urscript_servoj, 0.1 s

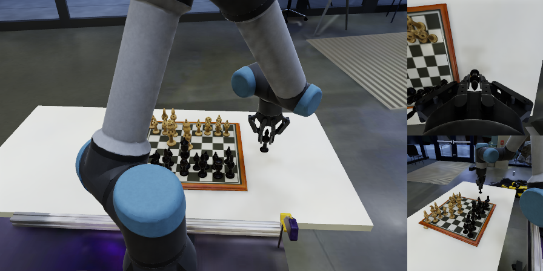R joints -226 -65 117 -141 -90 -41, 458 -287 87, 0 0 -100, -10 -99 0, 23. Camera -351 -99 685, 81 2 -59, 2 -100 -1
servoj([-3.9526, -1.1339, 2.0340, -2.4693, -1.5691, -0.7098])
rq_move(186)

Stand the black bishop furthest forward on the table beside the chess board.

servoj([-3.9601, -1.1235, 2.0223, -2.4725, -1.5695, -0.7167])
rq_move(255)
